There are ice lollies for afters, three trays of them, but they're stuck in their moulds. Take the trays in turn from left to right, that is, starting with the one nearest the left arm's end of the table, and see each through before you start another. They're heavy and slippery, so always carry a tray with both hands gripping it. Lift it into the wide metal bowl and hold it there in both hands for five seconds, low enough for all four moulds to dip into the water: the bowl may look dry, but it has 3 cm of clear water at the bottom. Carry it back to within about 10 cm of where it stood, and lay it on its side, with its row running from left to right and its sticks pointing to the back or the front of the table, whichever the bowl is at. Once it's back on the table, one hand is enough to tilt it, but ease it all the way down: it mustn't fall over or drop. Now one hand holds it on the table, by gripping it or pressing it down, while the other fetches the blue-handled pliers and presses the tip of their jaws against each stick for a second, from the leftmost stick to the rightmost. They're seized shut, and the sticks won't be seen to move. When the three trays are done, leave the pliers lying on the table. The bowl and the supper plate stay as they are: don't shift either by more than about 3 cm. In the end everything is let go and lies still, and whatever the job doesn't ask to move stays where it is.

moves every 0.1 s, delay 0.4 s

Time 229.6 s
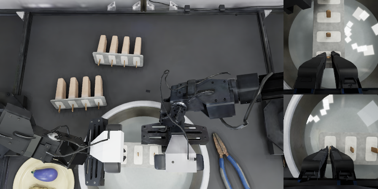C573 R519665262500589454400501501002 L491663263562579499498501400008

R517475534 L518471535
R513483523 L513480524
R514490525 L515487527
R516493529 L518490532
R520495537 L521491541
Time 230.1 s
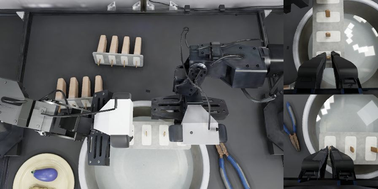C573 R524646273500589454400500500002 L497644274562579499497501400008

R515497528 L516492532
R515499527 L516494532
R517501530 L518495535
R520502538 L521496543
R515502530 L516495535
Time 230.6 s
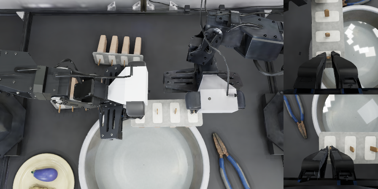C573 R531641285500589455400499500002 L503640286561579498497500400009

R515502528 L517495534
R517503531 L519496536
R520503538 L521496544
R515503529 L515495536
R514505528 L515497535
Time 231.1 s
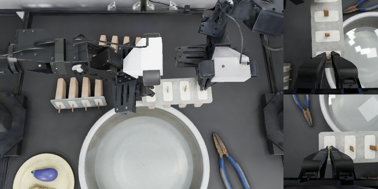C573 R537641298500589455400499500002 L509640297561579498497500400008

R516508532 L517500538
R519509538 L520501546
R513509528 L515500536
R513513527 L513505535
R514518530 L515509537
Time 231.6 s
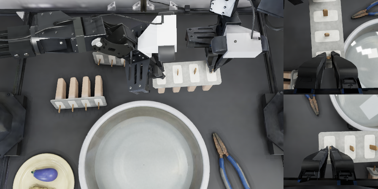C573 R544641310500590456400500499002 L516641309561579497497499400008

R516522536 L517512544
R511517527 L512508535
R510522523 L511512531
R511528523 L512518531
R513534528 L514524536
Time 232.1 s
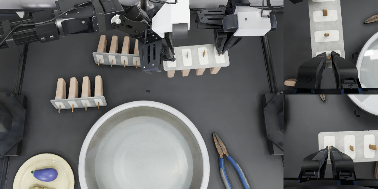C573 R550645323500590456400500499003 L523645322561579497497499400008

R509526520 L510516529
R507529515 L508519524
R507536513 L508526521
R507541514 L507531522
R505540511 L505529519
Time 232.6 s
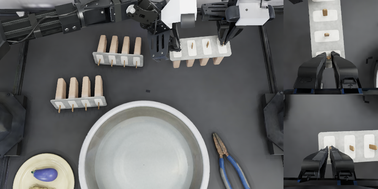C573 R555654334500590457400500499003 L528654333561579497497499400008

R504539507 L504528515
R503531504 L502522511
R502525501 L502515509
R502519500 L501508508
R501515500 L500506508
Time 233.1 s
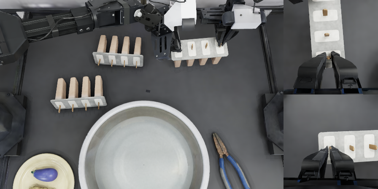C573 R558667339500590457400500499003 L531667338561579497497499400008

R501511499 L500501508
R501510499 L500501507
R501510499 L500501507
R501510499 L499501507
R501510499 L499501507
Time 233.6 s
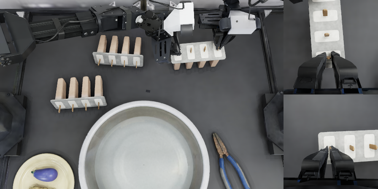C573 R558673340500590457400500499003 L531673339561579498498499400008

R501510499 L499501508
R500508498 L498502507501499500528
R500506498 L499501507501499500528
R501505498 L500498507501499499522
R501503498 L499499507501499499505
R501501498 L499499508
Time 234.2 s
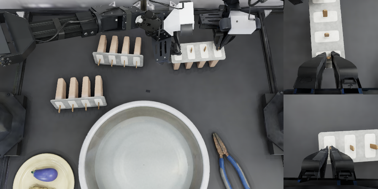C573 R558674340499590456400499500002 L531674339562579498498499400011

R501502499 L499498508
R501502499 L499498507
R501501499 L496493505
R501501499 L493487504
R501501496504499499498 L488477503
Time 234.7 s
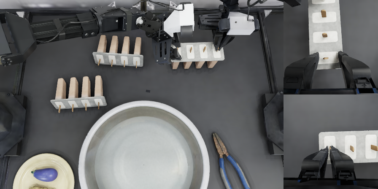C573 R558675340499590456400499500002 L531674339562579498497499400035

R501500493507499499498 L485468502
R501500488513500499498 L488463500
R500499485517499499498 L492462498501500497500
R501499483520499500498 L497471495501500497500
R502500482521498500498 L500478495501500497500
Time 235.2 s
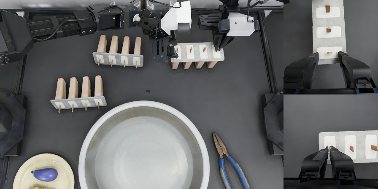C573 R558675340499591458400500501002 L528674341560580498498499400035

R502501481521498500498 L502481496501500497500
R502502482522498500498 L503482496501500497500
R502503483522498500498 L503482496501501497500
R502504483522498500498 L503482496501501496500
R501506483519498500498 L503486496500500497500
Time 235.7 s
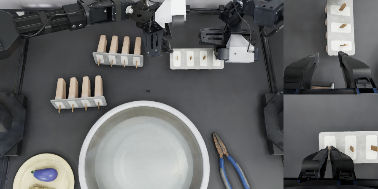C573 R558675333500598483400500502002 L525668342560580498498499400035

R501507482516497500498 L503491497
R502510482510497499498 L504499495500504497465
R502513482506498499498 L505505493499506496465
R502516483503498499498 L506510491499510493478
R502519484 L506515490498512493500
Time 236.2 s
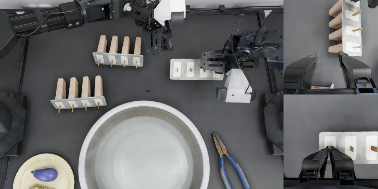C573 R558678324500599513400500503002 L525665342561579499499499400035

R502522486 L506520491496512492500
R502523488 L505524493495512493500
R503521491 L504527493495512493500
R502518494 L505526491495513493500
R502513498 L504527491494512494500
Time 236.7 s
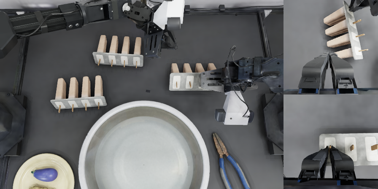C573 R558683315500598520400500502002 L528664337568572490484501401000

R502508500 L503525493495510495500
R502505501 L502521496496508496500
R502504501 L502517498496505497500
R502504501 L502515499497503499500
R502504501 L502514501
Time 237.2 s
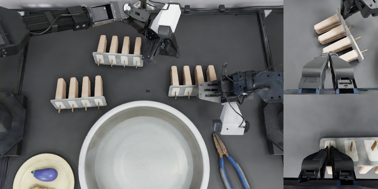C573 R558691311500598519400500501002 L530670333573563473464501407000

R502505501 L502514502499501499500
R502506501 L501515502
R502505501 L501514502
R502505501 L499512502
R502505501 L499510502
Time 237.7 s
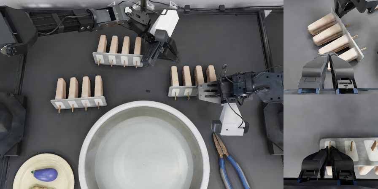C573 R557691311500598520400500501002 L531675332573559466458501409000

R501505501 L499510502
R502505501 L499510502
R502505501 L499510502
R502505501 L499507502
R502505501 L500504501
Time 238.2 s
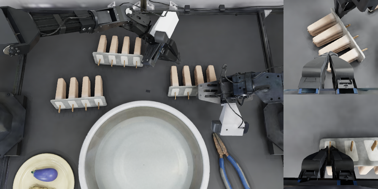C573 R557691311500598520400500501002 L531676331574558466457501410000

R502505500
R502505500
R502505501
R502505501
R502505500
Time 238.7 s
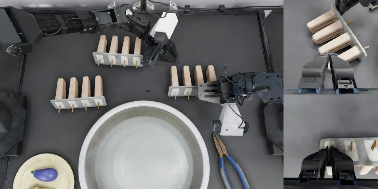C573 R557691311500598520400499501002 L531678332573559466458500409000

R502505500
R502505500499500499517 L499506496
R502505501499500499517 L497513492
R502503501500500499512 L497519492
R501500503 L496522492
R501490500 L497519492
R501480498 L498516492
R500469490503498501500 L498513492
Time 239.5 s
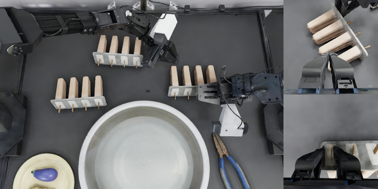C573 R558693310501598519400500502017 L531680332574558466458501409000

R497463482505495502500 L497512493
R496462478506493503500 L496511493
R497470472507493503500 L496510493
R498478466508493504500 L497509493
R498483461509491503500 L497508493
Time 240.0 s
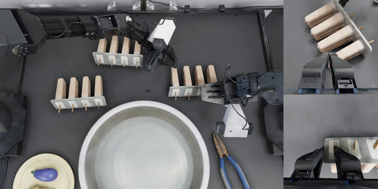C573 R560687308502598521400502501017 L531685332575558467459501409000

R499489473506493502500 L497507493
R500492473506493502540 L497506493
R500493469507494503540 L497506493
R501493459509491503532 L497506493
R499494470507493502513 L497506493
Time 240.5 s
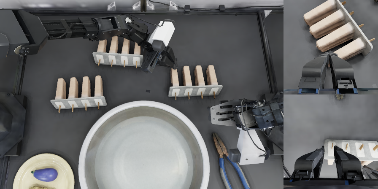C573 R560678294497595531400500490017 L531686332575558467459501409000

R498495471506493502500 L498504495
R498496467507494503500 L498504495
R499496457508491503500 L498504495
R498496467506493503500 L499503496
R498501472505494502500 L499502496
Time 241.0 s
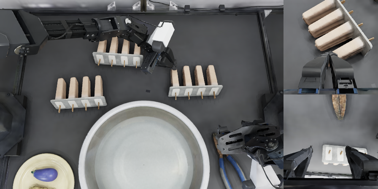C573 R562676281493591540402500481061 L530687331574558467459500409000

R498505474504496502500 L499502496
R498506473504495502500 L499502496
R498504475503495503500 L499502496
R497503479503496503500 L499502496
R497501485501498502500 L499502496
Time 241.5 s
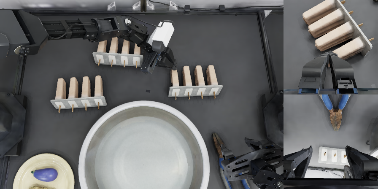C573 R564677268488587548404502473062 L530687331575558467459500409000

R497502490 L499502496
R496503494500499502500 L499502496
R496505494 L499502496
R497505494 L499502497
R497506495 L499502496
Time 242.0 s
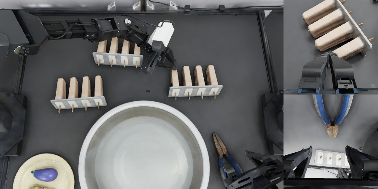C573 R564681261484584552405502468062 L530687331575558467459500409000

R498506496501499501500 L499502496
R498503497 L499502497
R498500496 L499502496
R498499497 L499502496
R498498497 L499502497
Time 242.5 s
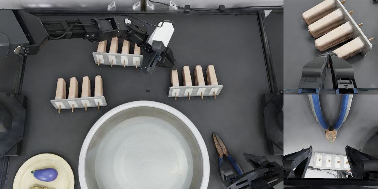C573 R564684260483583552406502467062 L530687331575558467459500409000

R498498498 L499502496
R498498498 L499502497
R498498498 L499502496
R498498497 L499502496
R498498497 L499502496
R498498498 L499502497
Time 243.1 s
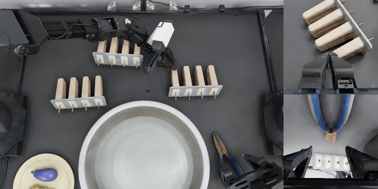C573 R564685259483583553406502467062 L530687331575558467459500409000

L499502496
L499502497
L499502496
L499502496
L499502497
L499502496
R501509504 L499502496
R502517506 L499502497
R504525510 L499502496
R505527514 L499502496
R504527511 L499502497
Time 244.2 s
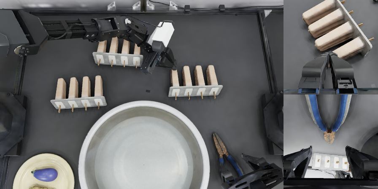C573 R563684259482583553406501466062 L530687331575558467459500409000

R503527509 L499502496
R504521503 L499502496
R505514499 L499502496
R506507493 L499502496
R506504488 L499502496
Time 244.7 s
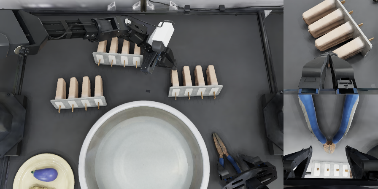C573 R563693260481583552406499466062 L530687331575558467459500409000

R505503489 L499502496
R504502493 L499502496
R502502498 L499502496
L499502497
R501502501 L499502496
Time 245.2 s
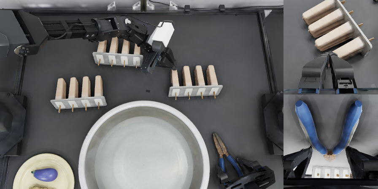C573 R564697257481583552406500466062 L530687331575558467459500409000

R501502501 L499502496
R501502501500501499460 L499502496
R500501501500501499460 L499502496
R500501502500501500460 L499502497
R500501502500501500460 L499502496
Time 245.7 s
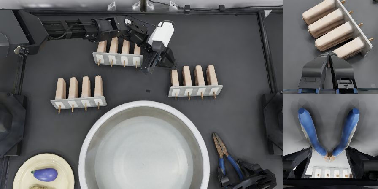C573 R565697255482583552406501466062 L530687331575558467459500409000

R500500501500500500460 L499502496
R501495501 L499502497
R500491501 L499502496
R500479501 L499502496
R499468500 L499503496
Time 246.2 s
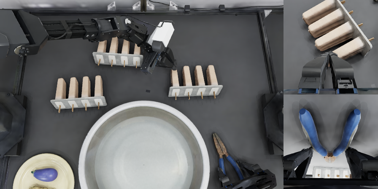C573 R565697255482583553406501467059 L530687331575558467459500409000

R498460499 L499502496
R498457498 L499502496
R498470499 L499502496
R498484499 L499502496
R498494499 L499502497
R498495499 L499502496
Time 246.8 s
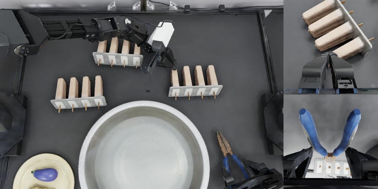C573 R566688256483583553406502467059 L530687331575558467459500409000

R498495499 L499502496
R498495499 L499502496
R498497498 L499502497
R498498499 L499502496
L499502497
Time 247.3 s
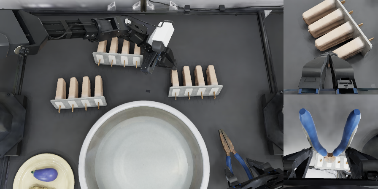C573 R566683256483583553406502467059 L530687331575558467459500409000

L499502496
L499502496
L499502496
L499502496
R498494503497503502490 L499502496
R496487506493506504490 L499502497
R493481511489510506490 L499502497
R492478515486512507490 L499502496
R491479518485514508490 L499502497
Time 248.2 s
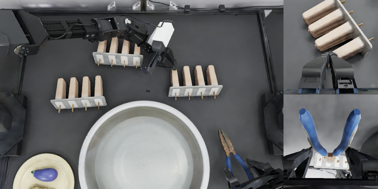C573 R565682256482583552406501467059 L530687331575558467459500409000

R491480518485514508490 L499502497
R492483518485514508490 L499503496
R492484517484514508490 L499502497
R491486516484514509490 L499502496
R491487516484514508490 L499502496
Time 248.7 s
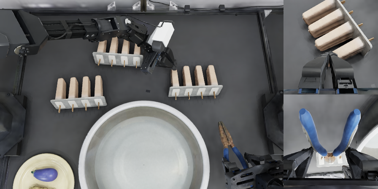C573 R561672261479590539403485483059 L530687331575558467459500409000

R490489516484514508490 L499502496
R489490516484514508490 L499502496
R489491516484514508490 L499502496
R489491515483514508490 L499502497
R488491515483514509490 L499503496
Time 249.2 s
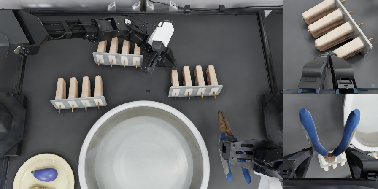C573 R556663268473594522405470509059 L530687331575558467459500409000

R488492515483514509490 L499502496
R487492514483514509490 L499502496
R486493514483514508490 L499502496
R486494515482514508490 L499502496
R485494515482514509490 L499502497
